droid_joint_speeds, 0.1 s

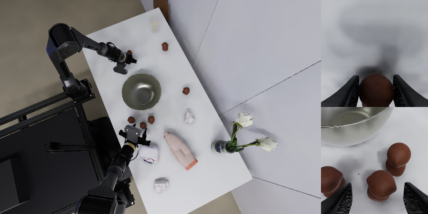R joints 56 98 -23 23 -32 -15, 222 -33 78, 54 54 -65, 71 -70 0, 56. L joints 6 107 -41 62 20 82, 313 402 20, 28 34 -90, -72 69 3, 35. Camera 279 -163 953, 10 21 -97, 91 -41 0

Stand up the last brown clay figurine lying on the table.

[0.00, 0.00, 0.00, 0.00, 0.00, 0.00, 0.43, 0.02, -0.33, -0.10, -0.93, 0.23, 1.00, 1.00]
